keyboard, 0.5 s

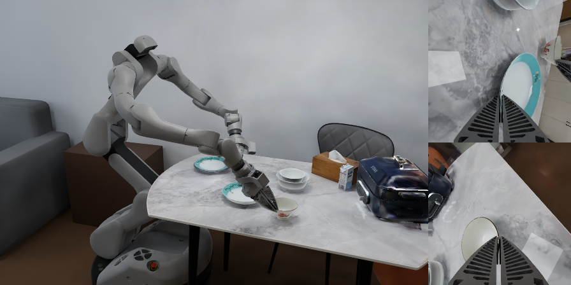R 240 789 1391, 60 79 5, -63 51 -59, 4. L 125 822 1696, 7 72 -69, 8 -69 -72, 4. Camera 851, 0 34 94, 100 0 0

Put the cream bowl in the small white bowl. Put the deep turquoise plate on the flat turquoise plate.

R> r40 x4 L> r40 x4
